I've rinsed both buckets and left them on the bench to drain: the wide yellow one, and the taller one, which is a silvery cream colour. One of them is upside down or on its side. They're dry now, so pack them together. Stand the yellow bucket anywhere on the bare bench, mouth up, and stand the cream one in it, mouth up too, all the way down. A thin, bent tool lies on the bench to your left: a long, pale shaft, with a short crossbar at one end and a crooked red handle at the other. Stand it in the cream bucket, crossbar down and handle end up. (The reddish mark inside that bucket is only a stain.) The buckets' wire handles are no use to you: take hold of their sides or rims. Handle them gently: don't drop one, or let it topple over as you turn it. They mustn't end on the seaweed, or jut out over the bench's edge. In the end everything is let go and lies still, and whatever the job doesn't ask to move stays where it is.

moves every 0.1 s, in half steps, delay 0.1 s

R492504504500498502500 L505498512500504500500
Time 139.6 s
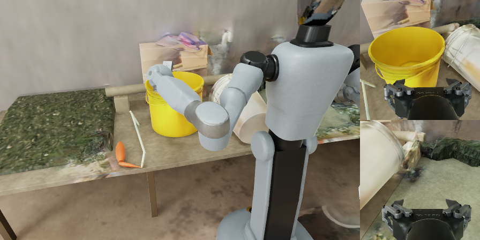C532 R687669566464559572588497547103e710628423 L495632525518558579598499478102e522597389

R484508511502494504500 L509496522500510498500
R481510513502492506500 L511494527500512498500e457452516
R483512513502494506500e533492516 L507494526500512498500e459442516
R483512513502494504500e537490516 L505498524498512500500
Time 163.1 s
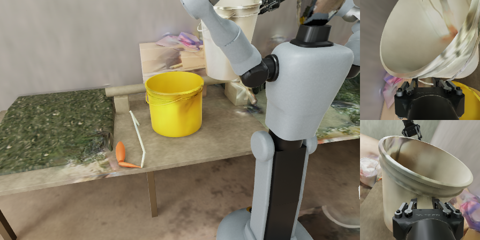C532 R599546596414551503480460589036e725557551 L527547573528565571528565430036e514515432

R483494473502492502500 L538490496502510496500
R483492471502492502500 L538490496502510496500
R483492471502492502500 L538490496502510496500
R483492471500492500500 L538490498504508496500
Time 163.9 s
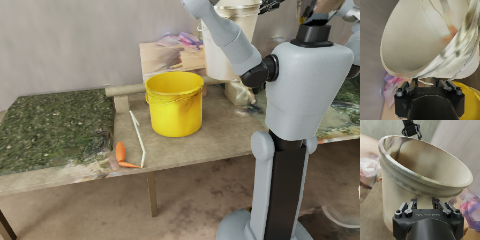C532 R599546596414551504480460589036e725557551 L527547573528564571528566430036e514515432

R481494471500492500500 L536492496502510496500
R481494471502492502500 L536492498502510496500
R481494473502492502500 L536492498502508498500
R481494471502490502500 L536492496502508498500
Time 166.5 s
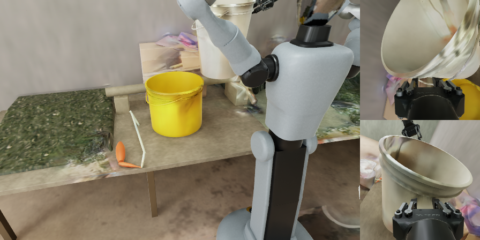C532 R591544597413550504481460589036e721553553 L519545574528564571527566430036e511516435

R455490472500492502500 L512490501502510496500
R451490472500490502500e474472505 L508490502502508496500
R449492472500490502500e474468503 L504492502502508496500
R451494472500492500500 L506490504502510498500e483512513
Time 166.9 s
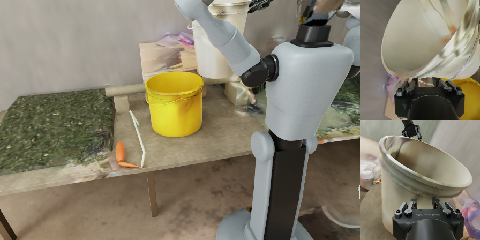C532 R585544598413549504481460589036e717550554 L514545575529564571527566430036e509516437

R449492470500492502500 L504490504502510498500e483512513
R449492472500492502500 L506486506502508496500
R449492472500492502500 L506486504502508498500
R455492472500492502500e476476503 L512488503502508498500
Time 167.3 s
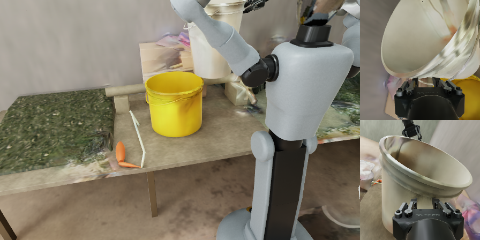C532 R579544598413550504481460589036e714548555 L508545576529565571527565429036e507518439

R455492470498492502500e476474501 L512488503502510498500
R455492472500492502500 L510488506502510496500
R449492472500492502500 L506488506502508496500
R449492472500490502500 L506486506504508498500
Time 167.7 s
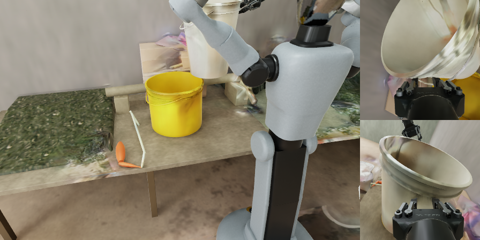C532 R574544599413549503481460590036e710545556 L502545577529565570527565429036e506518441

R449492472498492502500 L506486506504510498500
R449494470498492502500e468478504 L506488506502510496500
R449492470500492502500e468476502 L506488506502508496500
R457492472502492502500 L514484505502508498500
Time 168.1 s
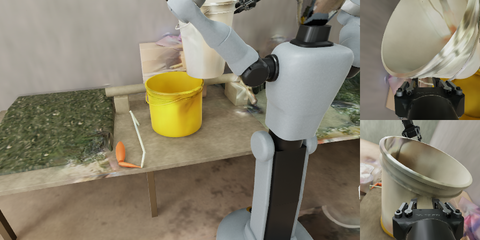C532 R568544600413549503481462590036e705543557 L496545577529565570527564428036e504519444

R457490472500492502500 L512484505502508498500
R453490472498492502500 L508486508502508498500
R449492472498492504500 L506486508504508496500
R449492472498492504500e466480502 L506486508504510496500
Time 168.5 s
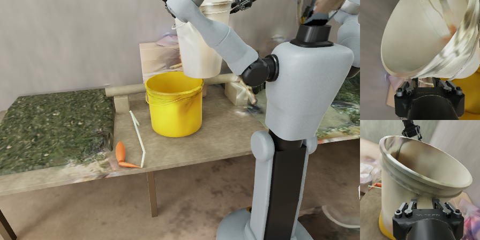C532 R563544601413549503481462590036e701541558 L491545578529566569527564428036e504519447

R449492470500492502500e466478500 L506486508502510498500
R451490472502492502500 L506484510502508498500
R451490472500492502500 L506482510504508496500
R457492472500492502500 L512482509504508496500
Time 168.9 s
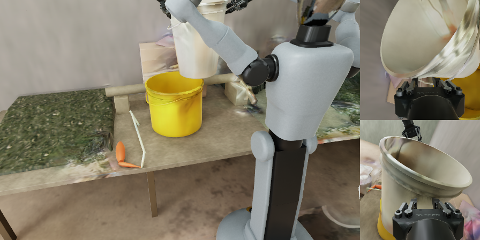C532 R557544601413549502481462591036e696539559 L485545579529567568526563427036e502519450

R455492472500492502500 L512482509504508496500e505492518
R453492472498492502500 L511482512504508496500e507490520
R449494470498492502500e464482500 L504486510502508496500
R449494470498492502500e464482498 L504486510502508496500
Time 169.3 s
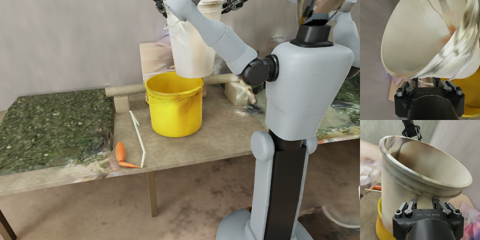C532 R553544602413549502481463591036e692538560 L481544580529567569526563427036e502519453

R451492472500494502500 L507482512504508496500
R451490470500494504500 L505480514504508496500
R449490470500492504500 L505484514504508496500
R455490470498492502500 L511482514504506498500
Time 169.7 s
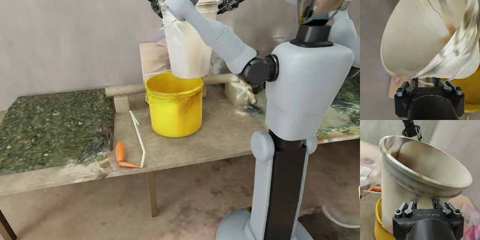C532 R546545603413549502481463591036e686536560 L475545580529568567526562426036e501519459

R455492470498492502500 L511484512504506496500
R455494470500492502500 L509486512504508496500
R451498470500494502500 L505488514504508496500
R451498470500494502500 L505486514506508496500
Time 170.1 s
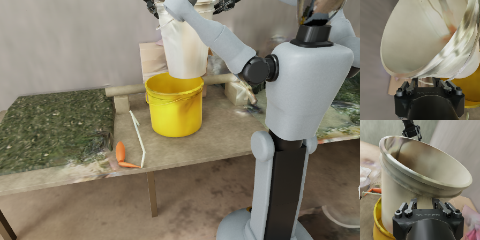C532 R541545603413550501481464591036e681536560 L469546581529568567526562426036e500520463

R451498470498492502500 L505486514506508496500
R451498472498492502500 L505486514504508496500e501500528
R451498472498494502500e460490496 L503486516504506498500e503500530
R454496468500494502500e466488494 L507486514504506498500
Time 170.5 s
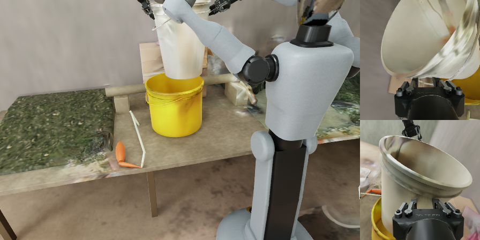C532 R536547604413550501481465592036e676536561 L464547582530568567526562426036e499522467

R460502468500494502500 L515496511504506498500
R464508468500492502500 L517504513504506496500
R462516468500492502500 L517514511502508496500
R462518466500492502500 L514518509502508496500
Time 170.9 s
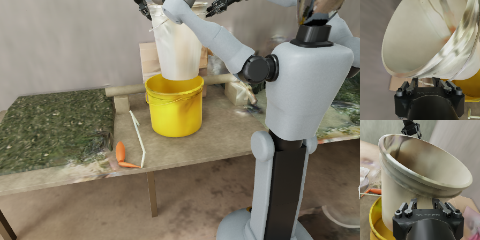C532 R532550605414551502481465592036e672536561 L460549582529568567526562426036e498523469

R462516466500494502500 L514510509504506498500
R464518466500494500500 L515510511504506498500
R464518466500494500500 L516518509502508498500
R468510465498492502500 L519512511502508496500
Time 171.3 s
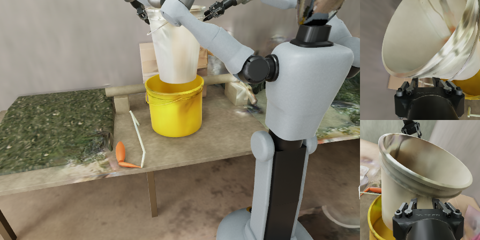C532 R529555605414552502481465592036e671537561 L457553582529568568526562426036e497525470

R472512465500492502500 L522510509502506496500
R476514465500494502500 L527512511504506496500
R476520465500494500500 L528518509502506498500
R480522465498494500500 L530524509502508496500
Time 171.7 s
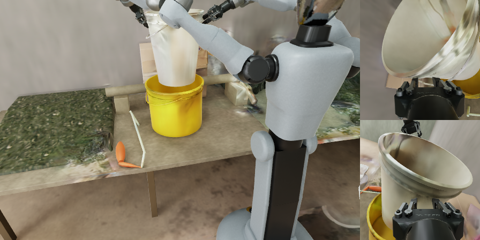C532 R528559604415553503481465592036e670539562 L456558582529568567526562426036e495527469

R478520465500494502500 L530520509504508496500e489514486
R478520465500492502500 L528524507502508496500
R480520467500492502500 L532518508502508496500
R481514469500494502500 L533512510504508498500
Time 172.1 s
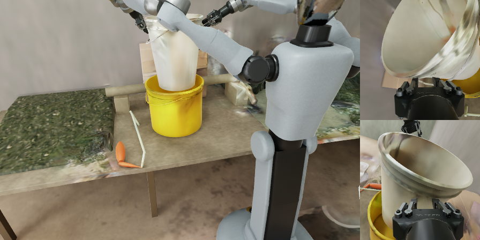C532 R527565604416554503481465592036e670540563 L455564582530568567527562426036e493529467

R480514465500494502500 L530516509504508498500
R482514465500494502500 L530520509502508496500
R482518465498494502500 L532522508502506496500
R480518467498494502500 L530524507502506498500e489518482
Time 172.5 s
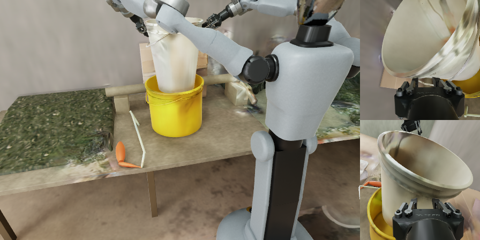C532 R527570604416555504481465592036e671542564 L455569581530568567526562426036e492531465

R482520467500494500500 L532522506504508496500e487522483
R483518469 L534518508504508496500
R483516469500494502500 L532518508504508498500
R483514469500494502500 L532516508502508496500
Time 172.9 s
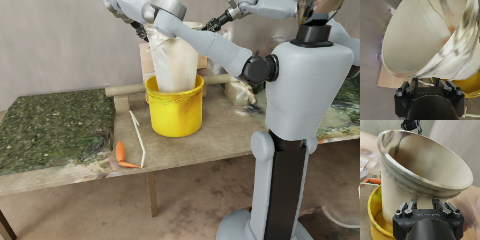C532 R527577603417556505481465592036e671543564 L455575581530568567526562426036e490534462

R482512467500494502500 L532518506502508496500
R480514467500494502500 L530518507504506498500e489520486
R480516467498494502500 L530522507504506496500e487524485
R483518471500494502500 L532520508504508496500
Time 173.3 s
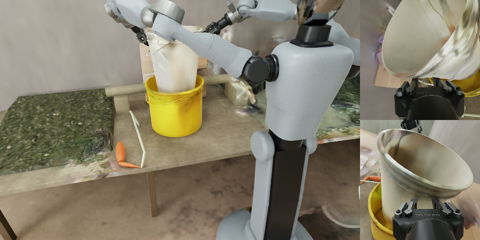C532 R527582602418557505481465592036e671545565 L455581580530568567526562426036e489536460

R483516471 L532518508504508498500
R483516469500494502500 L532520506502508496500
R483516469 L532524506502508496500
R481510469500494502500 L530518507504506496500e490522490
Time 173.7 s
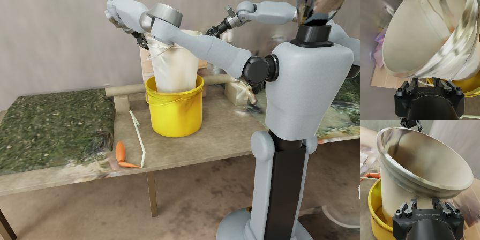C532 R527588602419559506481465592036e672547566 L455586580531568567526562426036e487539459

R481510469 L530518507504506496500e487526489
R481512471500494502500 L530516507504508498500
R481516471 L530516507502508498500
R481516469500496502500 L530520507502506496500
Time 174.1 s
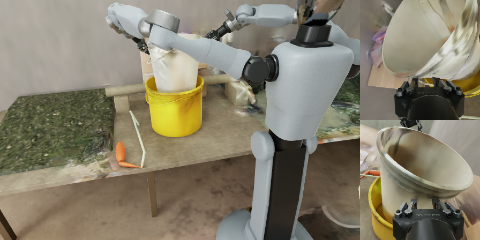C532 R527593602420560506481465592036e672549567 L455592580531567567526562426036e485543457

R481516469 L528524505502506496500e490528490
R481516469500494502500 L530526505502508496500e487534489
R483514473500494502500 L530518507504508498500
R481514471500496502500 L530518507504506498500
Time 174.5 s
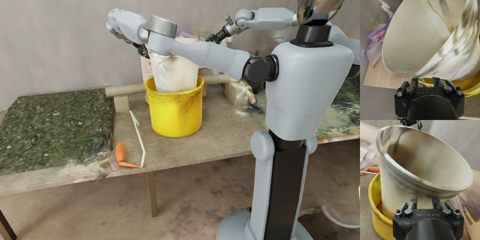C532 R527599602421561507481465592036e671550567 L455598580531568567526561426036e484548456

R481516471 L528520505504506496500
R481516471500494500500 L528524505502506496500
R481514471 L528522505502506498500
R479514471e490522506 L526522505502506498500e490534492
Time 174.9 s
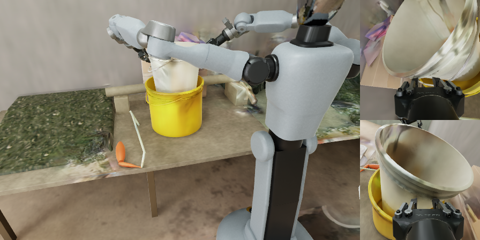C532 R527605601422563508481465592036e671552568 L455603579531567567526562426036e483551454

R479516471498496502500e492524506 L528522505504506496500e490540492
R481514469 L526520507504506496500
R479508471500496504500 L524518505504506498500
R479510471 L526522505502506498500
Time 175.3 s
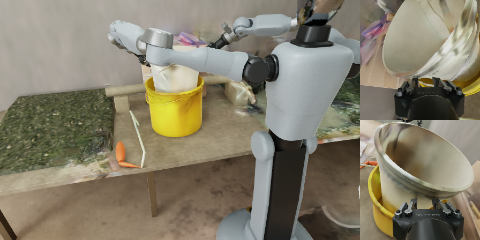C532 R527611601423564508481465592036e670556569 L455609579531567567526562426036e481557453

R481514473500494502500 L528524505502506496500
R481516473500496500500 L528522505502508496500e492536496
R479502473 L524514505504506498500e494536494
R479502471500494504500 L524510505504504496500
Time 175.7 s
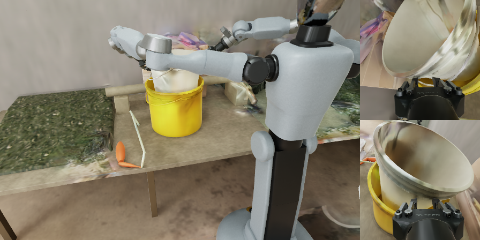C532 R527617601425565509481465592036e670558569 L455615578532567567526561425036e480561453

R479506475500494504500 L526512507504506498500
R481514473 L526524503502506498500
R481514471498496502500 L524524503502506498500
R481508473 L524516505502506496500
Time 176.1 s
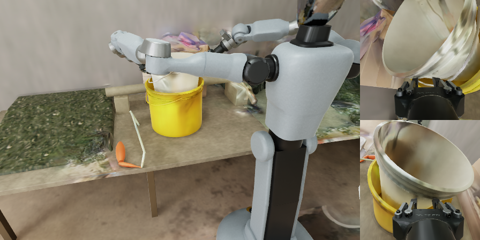C532 R527621600426566509481465592036e669559570 L455620578532567567526562426036e480564452

R479506473 L524514505502506496500e496526498
R479502475500496504500 L522510503502506498500e496532496
R477500473500494502500 L522508505504504498500
R479498475500494502500 L522508505504504498500
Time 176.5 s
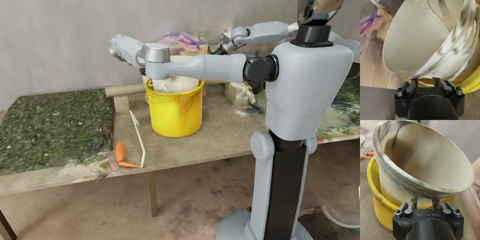C532 R527626600426567510481465592036e669561570 L455624578532567567526561425036e479568452

R481500477 L524506505504506496500
R481500477 L524504505502506498500
R479496475500496504500 L522502505
R479492475500496504500 L522502505
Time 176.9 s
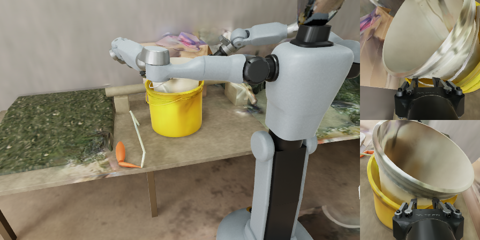C532 R527629600427568510480465592036e668562570 L455627577532567567526561425036e479570451

R481494475500496504500 L522504505502506498500
R481496475500494504500 L524504505502506496500
R479494477500494504500 L522500505504504496500e500512498
R479490477498496504500 L520498505e500518496
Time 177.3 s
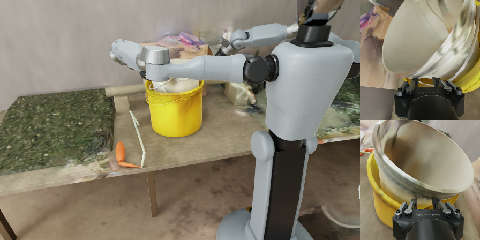C532 R527631600428568511480465592036e668562570 L455629577533567566526561425036e479570451

R479492475498496504500 L522502505
R481494477498496504500 L522502505
R481494477500496504500 L522504505
R481494477500496504500 L522504505502506498500
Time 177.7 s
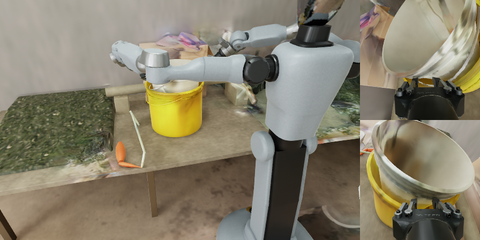C532 R527632599428569511481465592036e667563570 L455630577532567567526562426036e479572451

R481498475500494504500 L522506505500506498500
R481500475498494502500 L524510501500506498500e500512500
R483500473498494502500 L524510499500506498500e498522496
R483500473498494502500e494514502 L524508499500504496500
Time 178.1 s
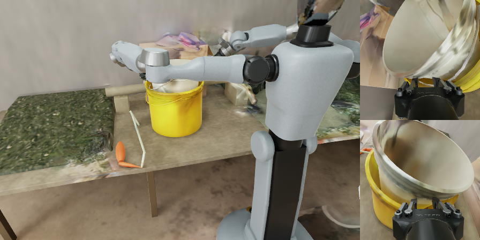C532 R527632600428568511481464591036e667563570 L455630578532566568526562426037e479572451

R483500473498496502500e494514502 L526506499500506496500
R485500471496496504500 L526506499500506498500
R483498471496494504500 L524506499500506498500
R485496473498494502500 L524506499500506498500
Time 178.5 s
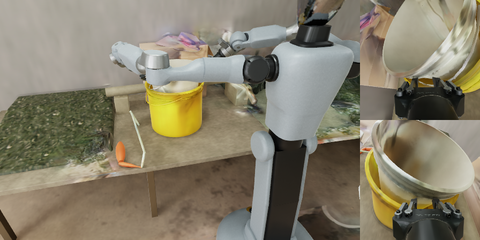C532 R526632600428568512481464591036e667565571 L455631578532566568526563426037e479573451

R485496473 L526506501500506498500
R483496473 L524506501
R483496473498494502500 L524506501
R483496473498494502500 L524504499
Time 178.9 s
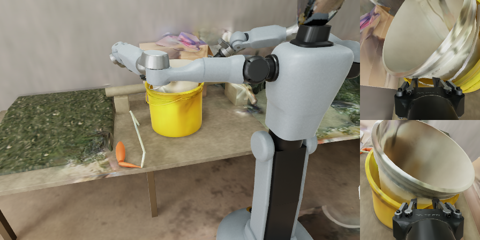C532 R527632600428568511481464591036e667565571 L455631578532566568526563427037e479573451

R483496473498494502500 L524504499498506498500
R483496473498494502500 L524504499
R483496473498494504500 L524504501
R483496473498494504500 L524504501
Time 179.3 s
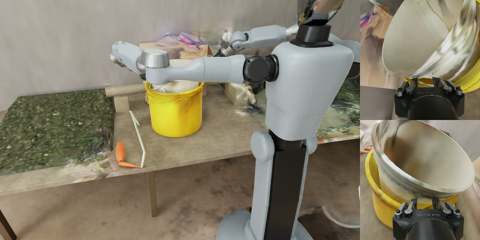C532 R527632600428568511481465592036e667565571 L455631578532567567525562426037e479573451

R483496473498496504500 L524504501
R483496471 L524504499500504496500
R483496471498494502500 L524504499500504496500
R485494473498494502500 L524504501500506496500
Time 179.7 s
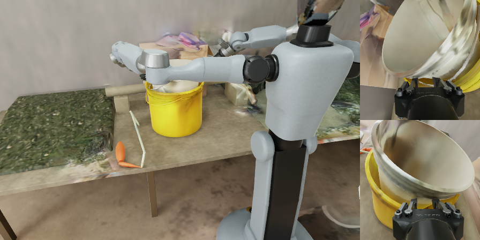C532 R526633600428568511481464591036e667565571 L455631578532567567526562426037e479573451

R483494475498494502500 L524504501500506498500
R483494473498494502500 L524504501e500508496
R483494473498494502500 L524504501
R483494473 L524504501
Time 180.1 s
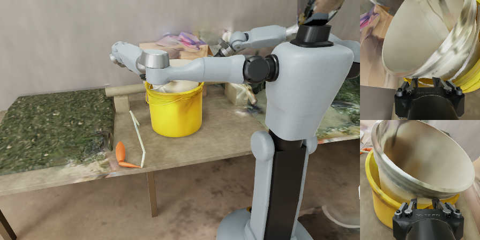C532 R527633600428568511481465592036e667565571 L455631578532567567526562426037e479573451

R483494473 L524504499
R483494473 L524504499
R483494473 L524504501
R483494473 L524504501
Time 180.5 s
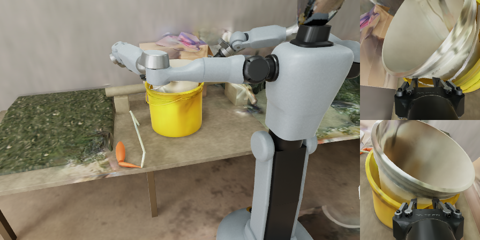C532 R527633600428568511481465592036e667565571 L455631578532567567526562426037e479573451

R483494473 L524504501
R483494473 L524504501
R483494473 L524504501
R491498478500496502500 L516504499500502498500
R497502484500498498500 L506506496498500500500
R503504488 L502508494
R508506498 L494506494
R516506501 L482504493
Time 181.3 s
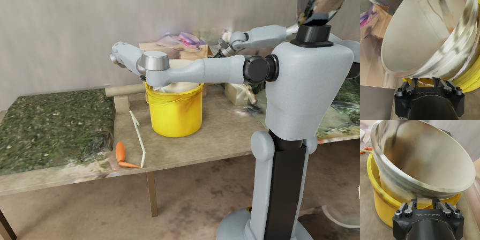C532 R527633599428569511480465591036e668564571 L455632577533567567526562425037e479574451

R524504505 L470502491
R530504505 L463502490
R522502503 L472504491
R522498503 L477500489498494500500
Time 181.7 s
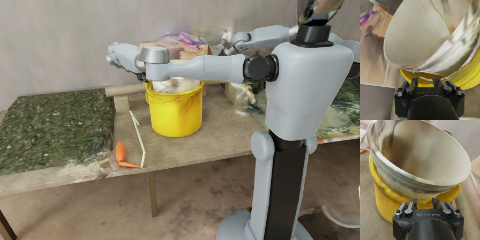C532 R531634600428569511480465591036e671564571 L451632576533567567525562425037e479571452

R524494501 L483496485500492498500
R528492503 L487494483500490498500
R528492503 L489494484500490498500
R528492501 L494486490502492496500
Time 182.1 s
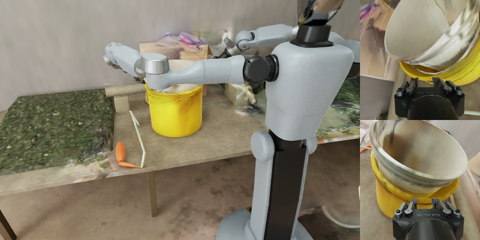C532 R536632601428569510480465591036e676563570 L446631572529568568530561426037e479578449

R526492503 L494488490502492496500e504540490
R526492501 L497498486500490498500
R528492503 L501508480498490498500
R528492503 L507508480500490496500
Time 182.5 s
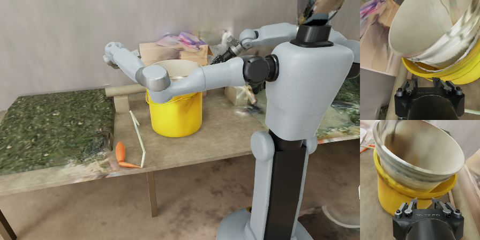C532 R542630602428569510480465591036e681562570 L445630569525567570537560429037e480590446

R528492503 L505504482502488498500
R528492503 L507506480502488498500
R528492503 L509506480500490496500e515530475
R520496501 L505504488500494498500e507504480
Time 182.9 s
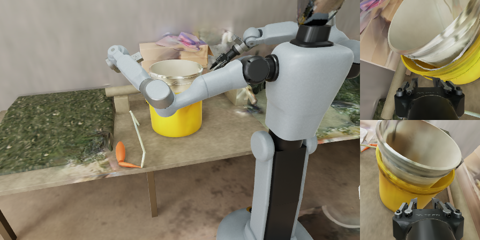C532 R547628603428569510480465591036e686560569 L445632565520566572544559433037e484602442

R516496499 L505508486500492498500
R518496499 L507514478500490498500
R522494503 L511518473498490498500
R522494503 L511514473498488498500e516518467
